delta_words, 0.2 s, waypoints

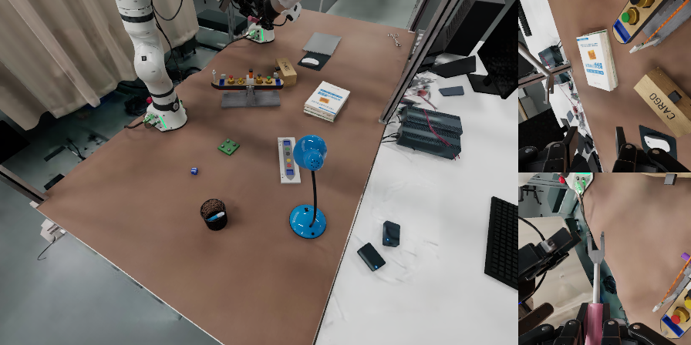R -7 442 1155, -46 62 64, 27 78 -56, 18. L -2 477 1293, 74 64 -21, -47 71 53, 43. Camera 849, -1 81 59, 100 1 0

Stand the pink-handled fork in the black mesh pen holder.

R right 49 down 2 away 30 tipaway 8 cw 8 tipleft 18 close 18 L left 9 up 37 near 29 tipnear 22 ccw 8 tipright 3 close 1
